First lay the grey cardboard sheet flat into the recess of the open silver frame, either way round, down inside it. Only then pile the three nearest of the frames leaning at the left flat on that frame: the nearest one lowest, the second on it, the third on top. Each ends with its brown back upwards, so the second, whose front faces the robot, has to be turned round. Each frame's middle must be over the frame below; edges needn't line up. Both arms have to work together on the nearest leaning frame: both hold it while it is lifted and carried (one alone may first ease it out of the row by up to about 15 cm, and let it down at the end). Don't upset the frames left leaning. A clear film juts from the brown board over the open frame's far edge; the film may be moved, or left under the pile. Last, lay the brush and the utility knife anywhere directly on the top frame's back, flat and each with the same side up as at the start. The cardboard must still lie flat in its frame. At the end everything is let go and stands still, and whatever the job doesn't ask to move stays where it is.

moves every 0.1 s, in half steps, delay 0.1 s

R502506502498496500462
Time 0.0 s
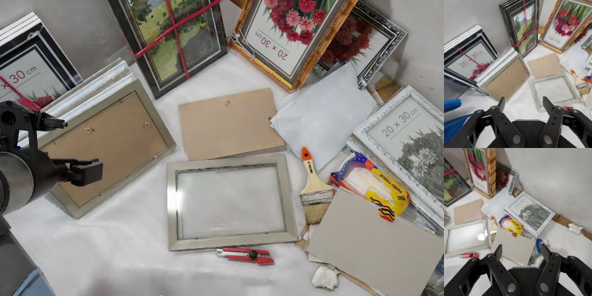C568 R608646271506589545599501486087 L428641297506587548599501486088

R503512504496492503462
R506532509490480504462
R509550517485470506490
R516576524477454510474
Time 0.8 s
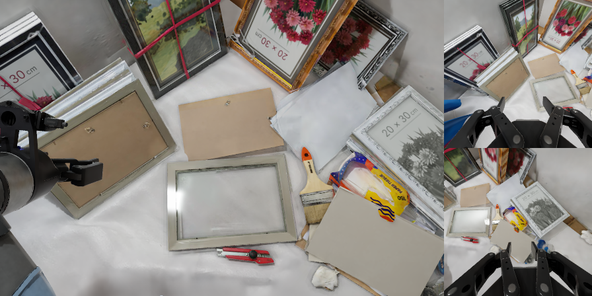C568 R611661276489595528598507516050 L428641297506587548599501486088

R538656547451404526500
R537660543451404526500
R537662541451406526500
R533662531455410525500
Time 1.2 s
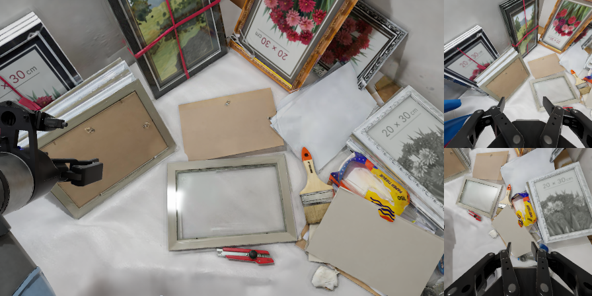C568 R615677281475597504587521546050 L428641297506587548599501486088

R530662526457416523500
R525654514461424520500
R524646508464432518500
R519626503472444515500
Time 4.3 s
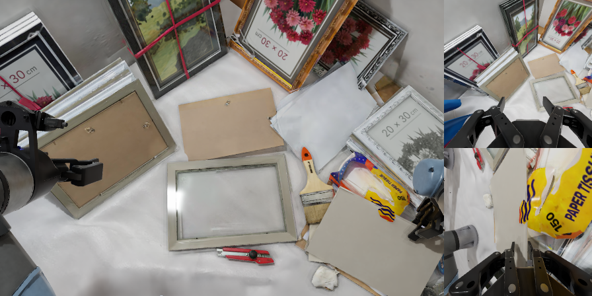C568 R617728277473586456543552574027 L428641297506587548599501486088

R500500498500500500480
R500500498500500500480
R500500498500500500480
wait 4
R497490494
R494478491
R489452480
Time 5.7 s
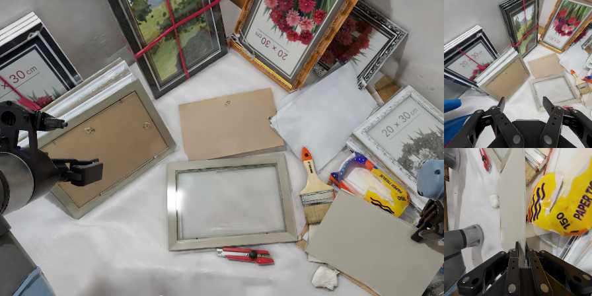C568 R615720274473585455542553574014 L428641297506587548599501486088

R423358450490512504487
R393352464494526501490
R371350476496538501494
R340374485498564500500 L503504506498504500460
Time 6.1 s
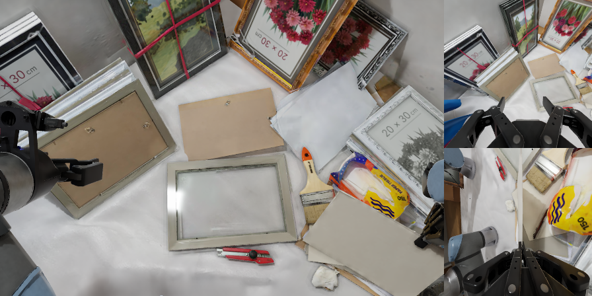C568 R607704268469582452545557569002 L428641297506587548599501486088

R317398493498586500500 L506510511496506499460
R297424498500604500500 L517524528488516500460
R285444500500618500500 L525534541482524499490
R278456505500624502498 L536552563471536498460
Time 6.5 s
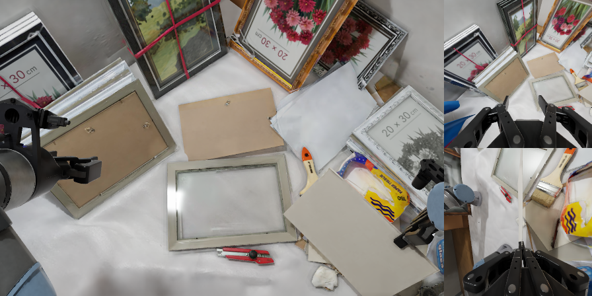C568 R583691267454583467568556548002 L429643299508589546598500483056

R284466506500624502498 L547566580465546497474
R325474506499600504498 L539556565469538499482
R323482510499602504498 L544562574467544497482
R358488509499582506498 L533546553476532500500
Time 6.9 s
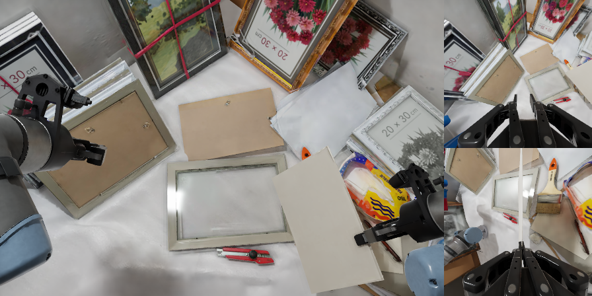C568 R563688269446584488581555518002 L434649307515593533595497468032

R350494514501586506498 L539554565471538498500
R381496513501570504498 L528542548478528500500
R364502522501580504498 L536552561471536498500
R393502517501562504498 L528540546478528500500
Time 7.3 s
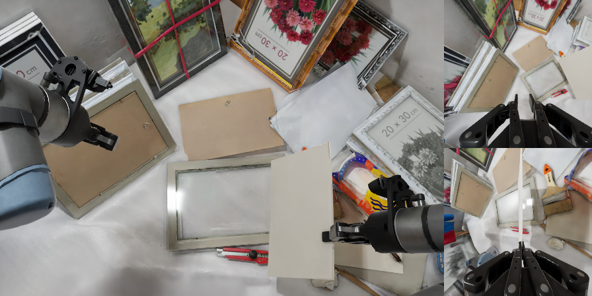C568 R544687271445583509582556487002 L438656315519596519589491454030

R367508527501576504498 L536552561473536498500
R344514535503588504498 L542562572467544497500
R317520544503604504498 L550574587461552498500
R305526549503612504498 L553578593459556496500
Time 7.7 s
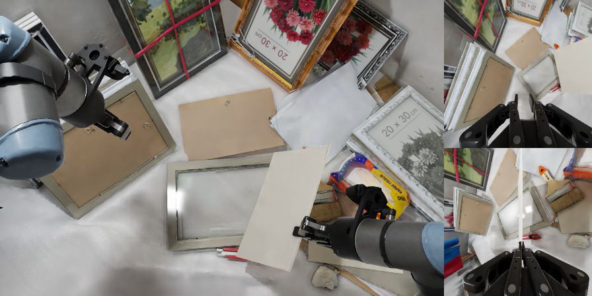C568 R528688275451583526574555462002 L443662322522597504580484442030

R302534552503616504498 L556580594457556497500
R318544551503610504498 L550572583461550498500
R332550551505602505498 L544564574465544497500
R361552544505584503498 L533550555473534498500
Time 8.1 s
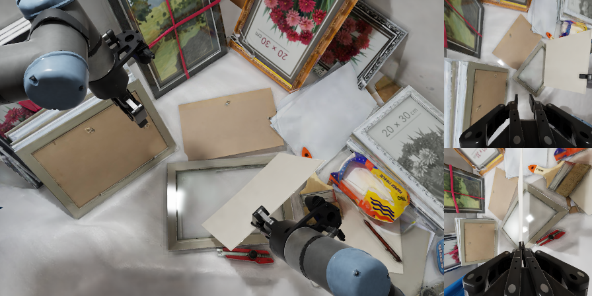C568 R509693280465584543554555436002 L448670332522596485567474431030

R389554538505568503498 L525538543482526499500
R420544529505550503498 L515524528488516500500
R445536523502536502498 L509514517494510499500
R466524516502522502498 L504508510496504501500
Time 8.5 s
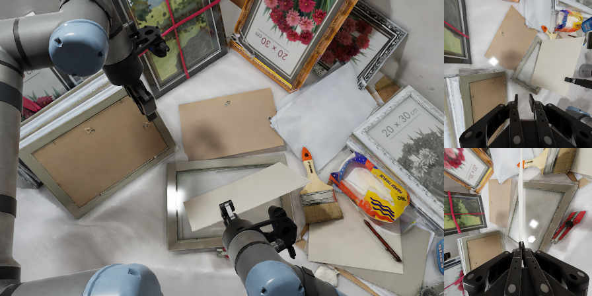C568 R494699285479582553531557424002 L452675338520594474559467426030

R481514509500514500498 L503504504
R491508506500508500498
R496504503
hold
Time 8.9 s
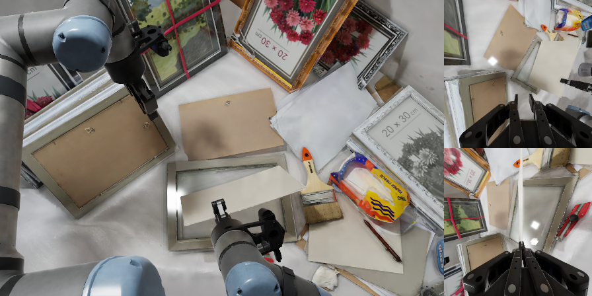C568 R491701287483582555526557422002 L452676338520594472558466426030

hold
hold
hold
R498508502500498502498
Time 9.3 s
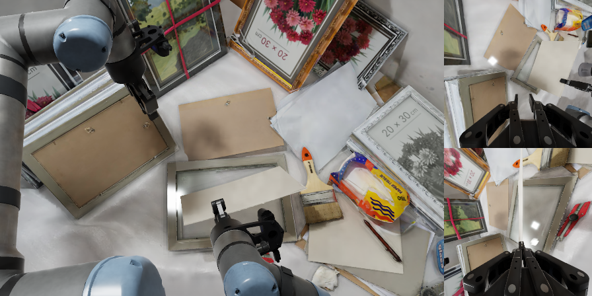C568 R491701287483582555525557422002 L452676338520594472558466426030

R494514503499498506498
R493524505499498506498
R495534507
R491530520498504502498
R487524530498510502498
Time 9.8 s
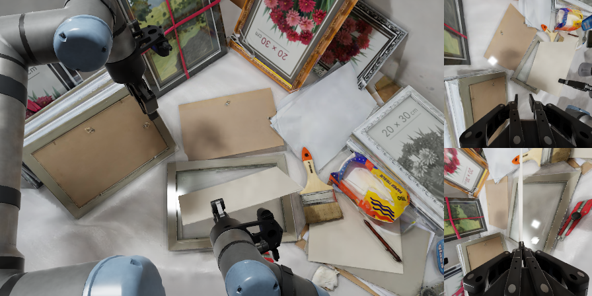C568 R490703287481582554524558422002 L452676338520594472558466426030

R481516546500518500498
R473508557500524500498
R471504561500526500498
R470502564500528500498
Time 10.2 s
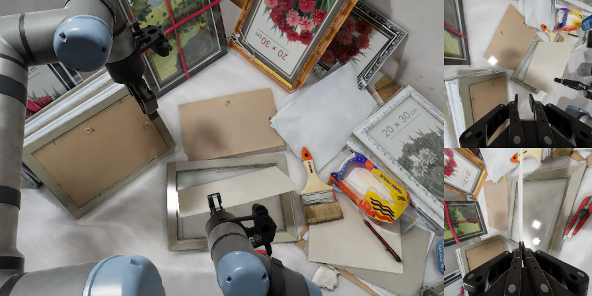C568 R488706292484582555519557420002 L452676338520594472558466426030

R473502559500526500498
R476500552500524500498
R481500544500520500498
R483500535500516500498
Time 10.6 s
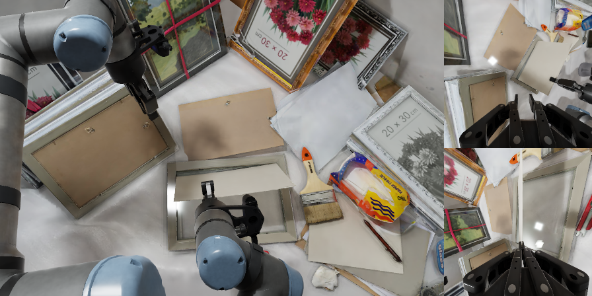C568 R484706299490582557510557419002 L452676338520594472558466426030

R490500524500510500498
R495500517500506500498
R499506504498504498533
R501514494495504497533
